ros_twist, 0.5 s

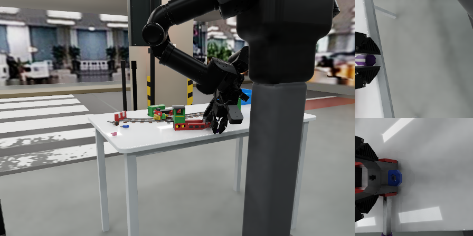R 293 111 48, 16 49 -86, -95 31 -1, 48. L 164 149 23, 49 -15 -86, 30 95 1, 18. Camera -729 828 344, 86 -46 -23, -47 -88 0

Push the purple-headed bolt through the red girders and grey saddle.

right_twist: {linear: {x: -0.003, y: 0.002, z: 0.000}, angular: {x: 0.00, y: 0.01, z: 0.01}}
right_gripper: {position: 0.003}
left_twist: {linear: {x: 0.009, y: -0.003, z: 0.000}, angular: {x: 0.00, y: 0.00, z: 0.00}}
left_gripper: {position: 0.000}
